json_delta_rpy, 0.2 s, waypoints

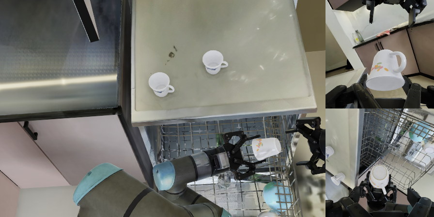R 527 -208 -486, 28 63 -72, -83 -22 -52, 87. L 568 -129 -575, 31 -92 -23, -89 -20 -40, 67. Camera -1 10 713, 49 10 -87, -1 -99 -12

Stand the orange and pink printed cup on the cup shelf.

{"right": {"position": {"x": -0.1, "y": 0.2, "z": -0.2}, "rotation": {"roll": 0.0, "pitch": 0.2, "yaw": -0.3}}, "left": {"position": {"x": -2.9, "y": 0.5, "z": -1.7}, "rotation": {"roll": 0.2, "pitch": -1.8, "yaw": -0.7}, "grip": 0.31}}
